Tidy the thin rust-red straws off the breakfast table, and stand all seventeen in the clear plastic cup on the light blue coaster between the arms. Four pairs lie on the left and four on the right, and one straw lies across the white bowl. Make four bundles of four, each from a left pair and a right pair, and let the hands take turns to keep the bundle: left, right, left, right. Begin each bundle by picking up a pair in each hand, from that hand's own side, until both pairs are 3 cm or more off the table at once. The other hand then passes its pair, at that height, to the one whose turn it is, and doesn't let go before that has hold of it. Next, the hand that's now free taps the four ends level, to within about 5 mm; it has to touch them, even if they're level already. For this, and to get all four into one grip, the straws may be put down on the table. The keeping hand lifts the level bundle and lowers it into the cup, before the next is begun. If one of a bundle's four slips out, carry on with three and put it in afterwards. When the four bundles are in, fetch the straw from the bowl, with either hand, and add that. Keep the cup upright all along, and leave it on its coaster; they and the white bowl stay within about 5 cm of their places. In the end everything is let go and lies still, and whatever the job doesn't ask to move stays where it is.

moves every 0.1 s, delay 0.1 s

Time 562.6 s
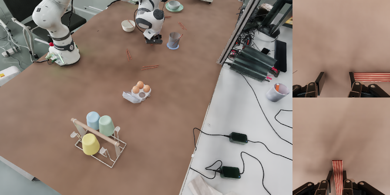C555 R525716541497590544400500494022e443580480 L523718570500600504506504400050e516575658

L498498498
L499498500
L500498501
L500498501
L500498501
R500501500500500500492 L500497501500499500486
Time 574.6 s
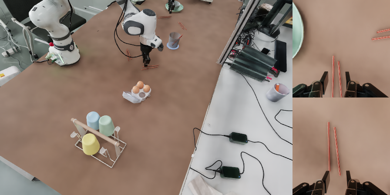C555 R511706463501600499524498403036e423561469 L570705640500600500517500402036e517552696

R501498505501497501500
R500496505
R499496504
R499496504
R499496503
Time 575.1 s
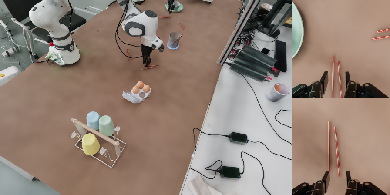C555 R511707464500600499526499404036e424562468 L570705640500600500517500402036e517552696

R499497501
R499497499
R499498499
R499498499
R499498500
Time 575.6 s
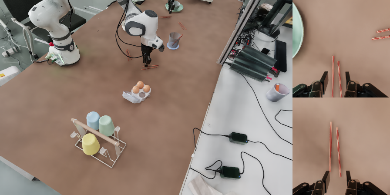C555 R511706464500600500528500404036e424562467 L570705640500600500517500402036e517552696

R499498500
R499498500
hold
hold
hold
hold
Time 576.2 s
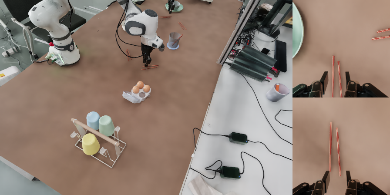C555 R512706464500600500528500404036e423562468 L570705640500600500517500402036e517552696

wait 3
R498503501500500500507 L500504500
R498506502500500500507 L500508501
R497512505500501500506 L500517502
R498517506 L500525503
R500516506 L501524501
R503517506 L502526498
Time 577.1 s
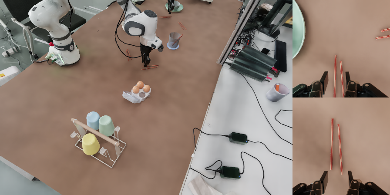C555 R509707465498600500528500404043e424562468 L569708642499600501517501402036e518553696

R505518505 L503526497
R506516503 L504522496
R506515502 L504518495
R506515500499502498500 L505515495
R506516499499502498500 L505512494
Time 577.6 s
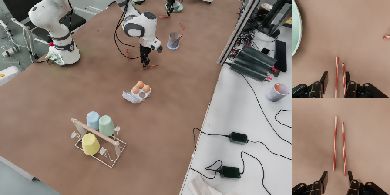C555 R509710467498600501528501404043e425563467 L568713643498600501517501402036e522555692

R506518499499502498500 L506511494
R506517498499502498500 L506510493
R506517498498502498500 L506511493
R506515497498502498500 L505512493
R507514497498502498500 L506512493
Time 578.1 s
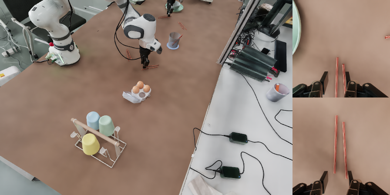C555 R509713467498600502528502404043e426564467 L568714643499600501517501402036e522555692

R507513497 L506512494
R507513497 L506511494
R507513497 L506510493
R507513497 L506509493
R507512498 L506508493
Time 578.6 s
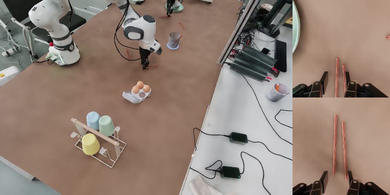C555 R509714467499600502527502404043e427565467 L568715643499600501517501402036e523556691

R507511498 L505508494
R507510497 L504506496
R507509497 L502504498
R507509497
R506509498
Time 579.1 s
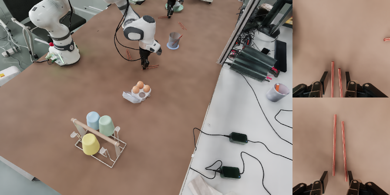C555 R509715467499600501527501404043e428565467 L570717641500600500517500401036e525557689

R505507499
R504503499
R504500499
R503499499
hold
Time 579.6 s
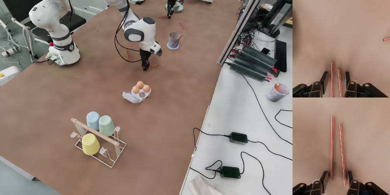C555 R510717467500600500526500404043e430567467 L570717641500600500517500401036e525557689

hold
hold
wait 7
R499499500500500501465 L499499501500500500471
R499499500500500501465 L499499501500500500471
R500498500500500500466 L499499500500500500472
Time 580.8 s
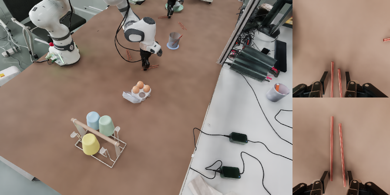C555 R511717466500600500526500404034e430567467 L570717641500600500517500402028e525557689

R498497500500500501481 L499500499500500500487
R498497501 L499500498
R498497501 L499500498
R499496501 L499496498
R499494501 L499493498
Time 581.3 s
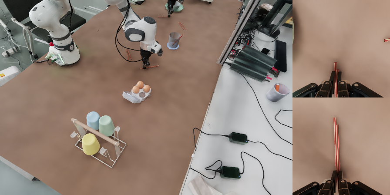C555 R511717466500600500526500404008e430567467 L570717642500600500517500402008e525557689

R499487501 L499484497
R499480501 L498475495
R498471507 L494466487
R496465513 L489461481500499500500
R492464526 L482464466501498501500
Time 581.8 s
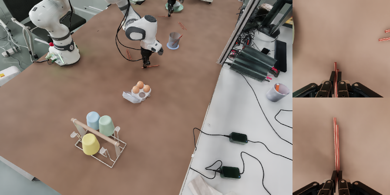C555 R511714466499600499527499404008e428566468 L570714640501600499517499401008e523556690

R488467537502500499500 L477469455501497501500
R483476553 L472479442501496501500
R478484565502499500500 L470488433501496501500
R475490572 L469494429501496501500
R475493575 L470500426502495502500
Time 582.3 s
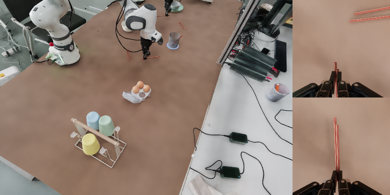C555 R510706481500600499528499404008e423561473 L560705622502600498521498402008e516554690

R475494574 L472504425502495502500
R477494572501499500500 L473506424502495502500
R477494571 L474506424502496502500
R478494570 L474505424503496502500
R479495569 L475506426503496502500
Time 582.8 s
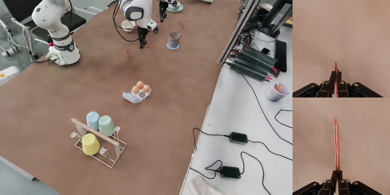C555 R504706511499600500530500405008e423560482 L547705596501600497527497404008e516559678

R480495568500499499500 L476507428503496501500
R482496567 L481511439502496501500
R484497567500498499500 L485516449502497501500
R488498560 L493519465502498501500
R491500553 L499520477503498501500
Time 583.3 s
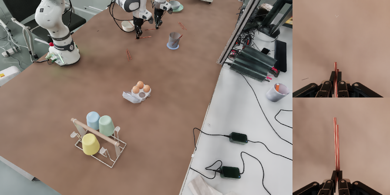C555 R496704537500600499531499405008e422560490 L536708574501600497531497405008e516568666

R495502540 L504516487503499501500
R498503529 L506512492
R500502517 L506507495
R501502509 L505505496
R501501505 L505504496
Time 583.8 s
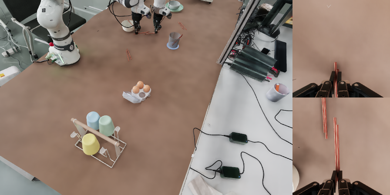C555 R494705550501600499532499405008e423562494 L535714570500600499532499405008e518573660

R501500503 L505504495
R501500503 L505504495
R501500503 L505504494
R500500503 L505503494
R500500503 L505501494
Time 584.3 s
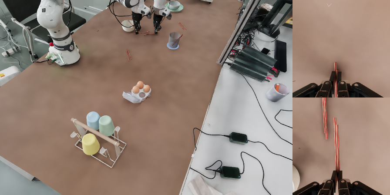C555 R494705550501600499532499405008e423562494 L535716571500600500532500405008e518574660

L505500494
L505500494
L504500495
L502500497
hold
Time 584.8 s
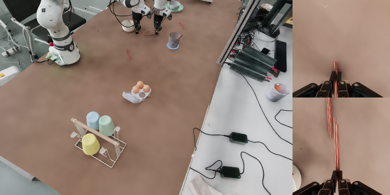C555 R494705551500600500531500405008e424563494 L537716569500600499532499405008e518575659

hold
hold
L500499502
hold
hold
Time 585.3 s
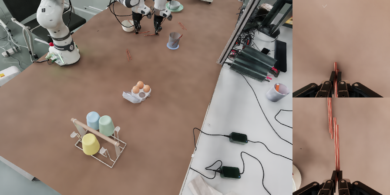C555 R494705551500600500531500405008e424563494 L537716569500600500532500405008e518575658

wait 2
L500499501500500500540
L500499501500500500540
R501500500 L500497501500500500540
R502500500 L500494501500500500528
R503501501 L500490500499500503515
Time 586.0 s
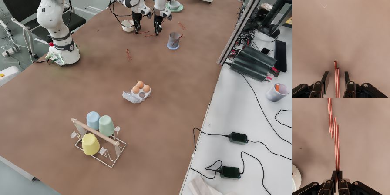C555 R494705551500600500531500405008e424563494 L537716569500600500532500405039e518575659

R504501502 L501487500498500505500
R505501502 L502483499496500510500
R505501503 L501480499495500514500
R505502503 L502480498494500519500
R505502503 L502481497493501521500
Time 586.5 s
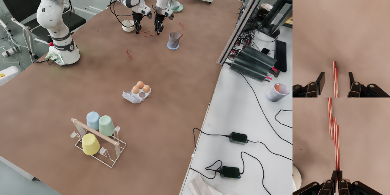C555 R495705551500600500532500405008e424563494 L538713568493600498533500406048e521574661

R505502503 L502483495492501523500
R506502503 L501484493491501523500
R506501503 L500487492491501521500
R506501503 L499490490491500519500
R506502503 L498494489493500515500
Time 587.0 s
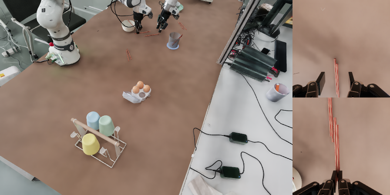C555 R496705552500600500532500405008e425564494 L540707569470595491533502406048e530574666

R505502503 L497496488494500512500
R507502504 L496497489495500509500
R508502505 L495497489495500507500
R514502506 L495497491496500505500
R518502508 L496496492496501505500
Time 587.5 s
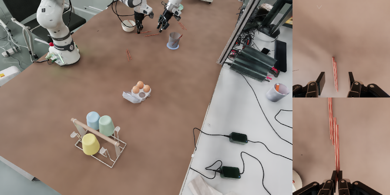C555 R498705552500600500532500405008e427565494 L540707568462592489533502406048e535576667

R525502510 L497496493496500504500
R531503512 L499497494497500503500
R535503514 L500499497498500502500
R538504515 L500500498
R535505514
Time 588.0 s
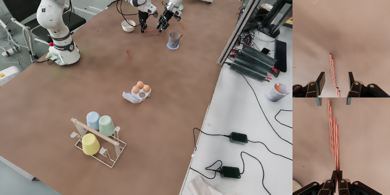C555 R507704555500600500531500405008e431569495 L539706566459590486533500405048e536577667

R532505512
R525505510
R519505507
R512504505500497500500
R508503503499497500500
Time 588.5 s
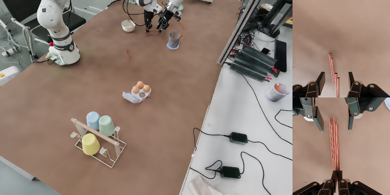C555 R516705559500600500530500404008e437575497 L539706566458590486532500405048e537577667

R505502501499497500500
R503501501499497500500
R502501500
R502502500
R502502500
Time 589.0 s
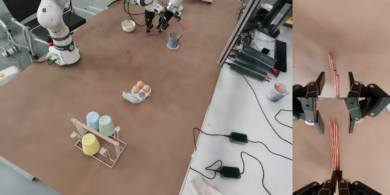C555 R517705559500600500531500405008e437576497 L539706566458590486532500405048e537577667

R501501501
hold
hold
hold
hold
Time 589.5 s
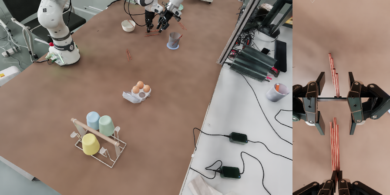C555 R518705559500600499533499405008e437576498 L539706566458590486532500405048e537577667

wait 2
L500500500500500500460
L500500500500500500460
L501500500500500500460
L501500500500500500475
L501500500500500500491
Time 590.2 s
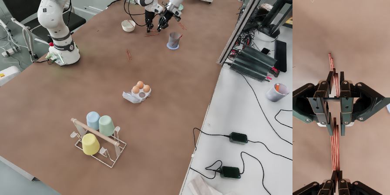C555 R518705559500600499532500405008e437576498 L539706566458590486532500405012e537577667

hold
hold
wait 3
R500500500500500500511
R500500500500500500511
R496500499500500500511
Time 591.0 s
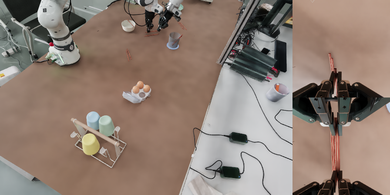C555 R518705559500600500532500405013e437576498 L539706566458590486532500405008e536577667

R493500498
R484499495 L498502501
R476499492 L497505501
R467497489500503500500 L498512501
R463495487500507499500 L498518501
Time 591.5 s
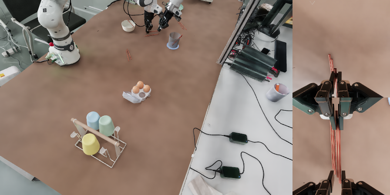C555 R515707559498600499532500405019e437575498 L540706566459590486533500405008e537577667

R465495488500519498500 L498523500
R470496489499530498500 L499526499
R478499492498543498500 L500523497
R486502494497552499500 L500520495
R492504498496559499500 L501514494
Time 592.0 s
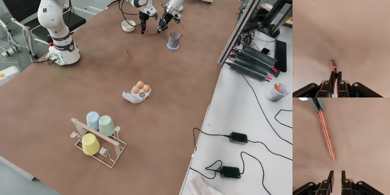C555 R505707557496600499503499400019e432571498 L539712568458590487532502405008e538579666

R495506500496561498500 L501511494
R496507501496562498500 L502508494
R498507502496563499500 L502506494
R499507502496559499500 L501506494
R500508501497555499500 L501506494
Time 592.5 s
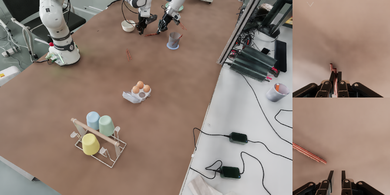C555 R503710557493600498432494427019e431571503 L539714567457590487532502405008e538581665

R501507501497543499500 L501506495
R502507501498533498500 L501506496
R503505501498520498500 L500504497
R503504500499512498500 L500502498
R503503500499507498500
